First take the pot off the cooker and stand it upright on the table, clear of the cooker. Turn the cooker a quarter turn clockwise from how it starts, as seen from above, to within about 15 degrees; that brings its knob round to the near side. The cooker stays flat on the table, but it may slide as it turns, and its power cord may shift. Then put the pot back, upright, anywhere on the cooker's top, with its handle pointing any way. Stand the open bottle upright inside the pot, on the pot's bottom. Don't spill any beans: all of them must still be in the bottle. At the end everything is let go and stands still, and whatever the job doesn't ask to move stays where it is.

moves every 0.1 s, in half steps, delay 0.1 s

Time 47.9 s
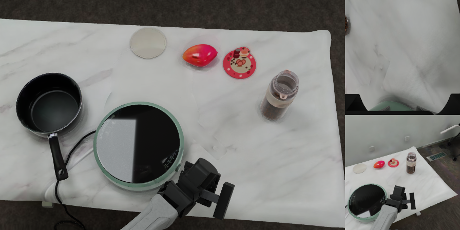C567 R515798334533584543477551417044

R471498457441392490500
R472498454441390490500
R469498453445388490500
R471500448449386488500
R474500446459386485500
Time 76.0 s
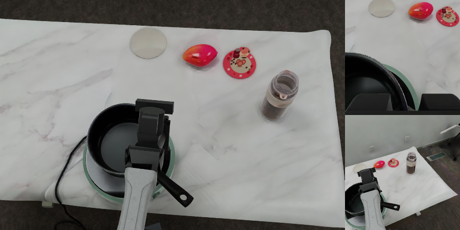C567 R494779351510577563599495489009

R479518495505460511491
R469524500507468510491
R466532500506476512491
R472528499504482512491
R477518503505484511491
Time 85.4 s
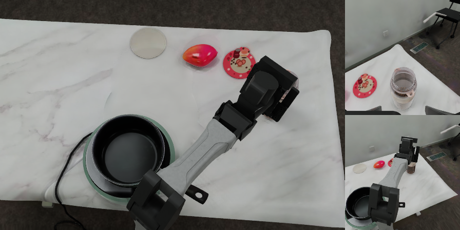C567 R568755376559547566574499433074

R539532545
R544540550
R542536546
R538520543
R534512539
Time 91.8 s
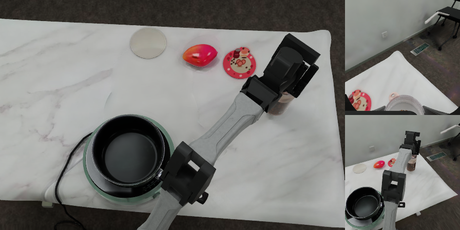C567 R584760394559548565574500433060

R498496496
R498496496
R498496496
R496496497
R496498497
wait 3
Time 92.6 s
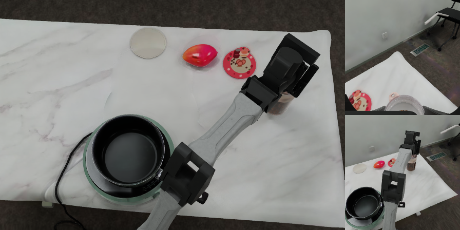C567 R584759394559548565574500433060

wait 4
R466474486500496500490
R432448472500492500490
R405422459500488500490
R388402461502484499490
R382404467502482499490
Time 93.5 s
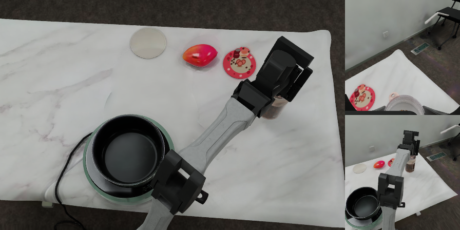C567 R576752388558547566575500434060

R379426466496482502490
R381452462490482507490
R383470461485482510490
R383478457483480511490
R382476455485480510490
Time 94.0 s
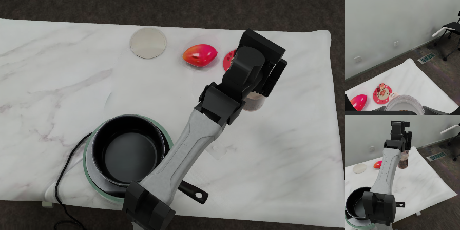C567 R554729381554541574581500441060

R390478458487478509490
R398482463488478506490
R407490467489478505490
R408500471489476505490
R408508471489474505490
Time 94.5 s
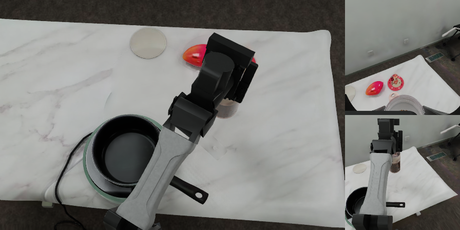C567 R535720372545542579587500450060

R408516471488472506490
R407526472485470506490
R406532474485468506490
R408534475485468506490
R408534473487466505490
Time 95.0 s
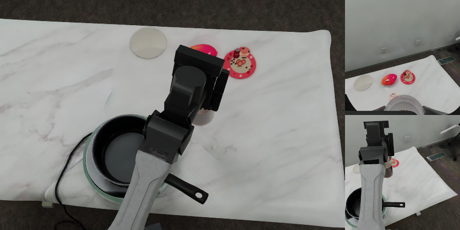C567 R518717365534542584593500463060

R408530473488466504490
R408530475488468504490
R408528475488468504490
R408528475487468505490
R411530476486468503490
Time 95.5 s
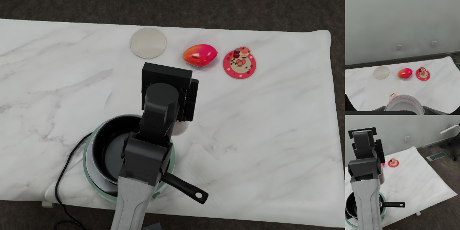C567 R500717358518541589598499481060

R410530474486468503490
R412532473486470503490
R416532472485472501490
R425552476485476501490
R433572478485480501490
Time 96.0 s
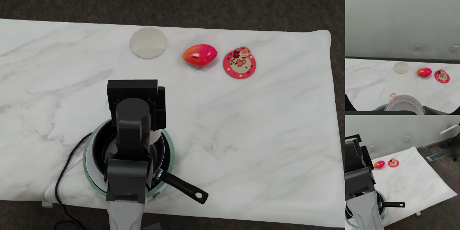C567 R482717352498541591600499503060

R452574486485488501490
R474578502489494501490
R489578514
R497566520
R495564521
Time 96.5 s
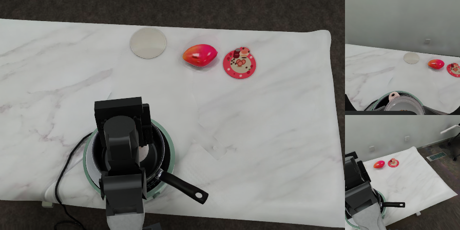C567 R475732346491547588599500511060

R492550524
R491550522
R492538520
R492532520
R494526519
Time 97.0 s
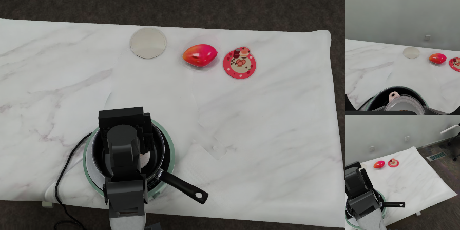C567 R475743347491547588599499510060

R493528517
R494526514
R494524514
R494524514
R493526513
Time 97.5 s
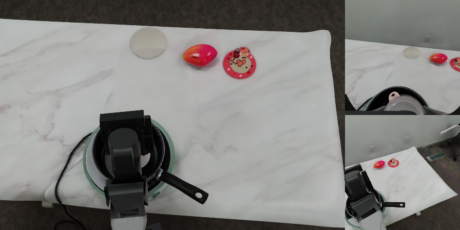C567 R475747347491545589600499510060

R493528513
R495524512
R495516512
R495510512
R494512510
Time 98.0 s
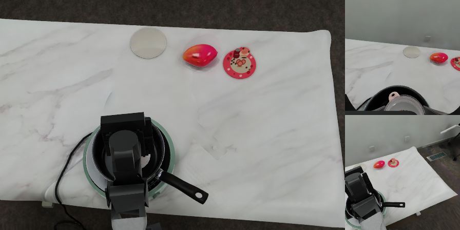C567 R475749348491545589600499510060

R494512510494498501490
R494512510494498501490
R494512510494500501490
R495510507
R496510500
R498510496
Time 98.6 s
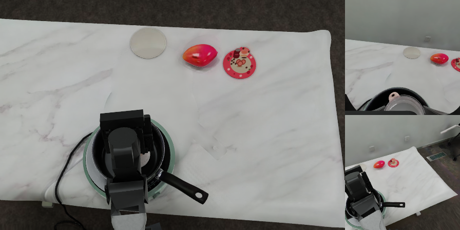C567 R474749349491545589600499510060

R498508496
R498508496
R499508494
R499506494
R499506494
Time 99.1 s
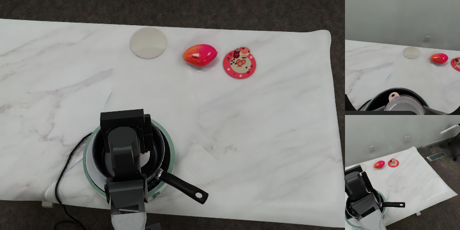C567 R474749350492545589600500509060

R499508494
R499508494
R499508494
R499508494
R499508494496498500515
R499508494496498500515
R499508494496498500514
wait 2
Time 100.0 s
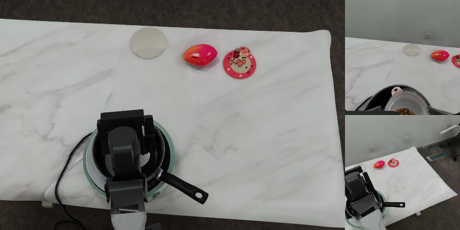C567 R474751349492547588600500509074

hold
R500482500
R501468497
R502448474
R507436453
R512432431
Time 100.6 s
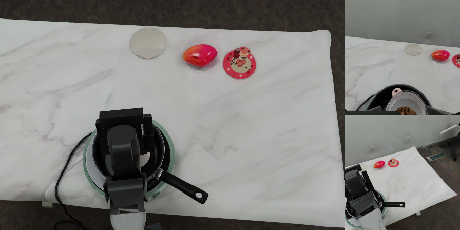C567 R474747347490548587599501511074

R513434417
R516438409
R517444406
R514470432495502496500
R512492462495504496500
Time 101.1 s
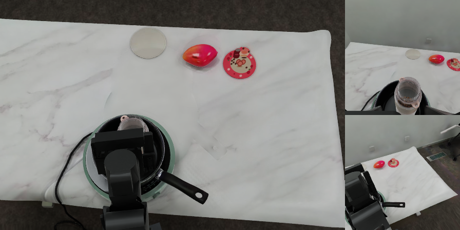C567 R475730331489543590599501512074

R509514486493504495500
R510512497495504496500
R510504502
R510502506501504497500
R509500504
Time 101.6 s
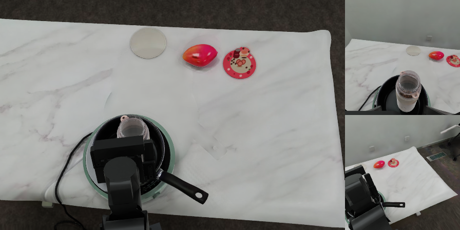C567 R475731327489546588599501512074

R507500505
R505500504
R503500505
R502498504
R500496504
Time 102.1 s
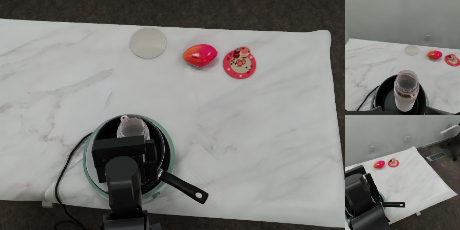C567 R476731327490547588599500511074

R500496504
R499496503
R499496503
hold
hold
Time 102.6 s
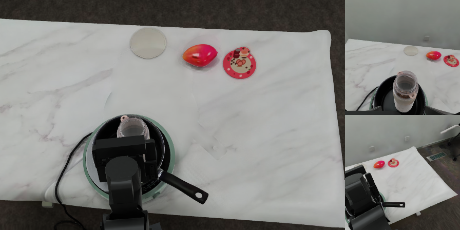C567 R476731327491546588599500510074

hold
hold
hold
hold
hold
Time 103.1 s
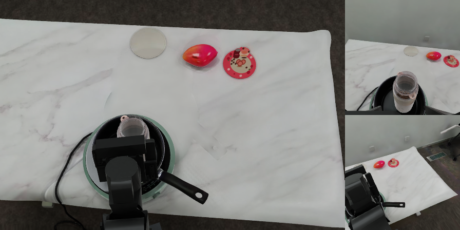C567 R476731327491546588599500510074

hold
hold
hold
hold
hold
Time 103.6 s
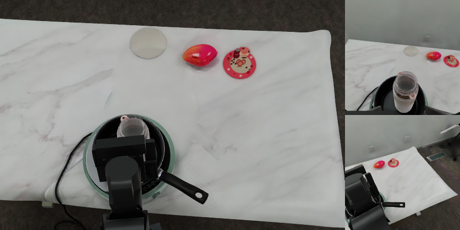C567 R476731327491546588599500510074

hold
hold
hold
hold
hold
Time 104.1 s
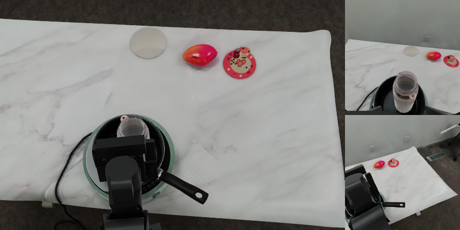C567 R476731327491546588599500510074

done
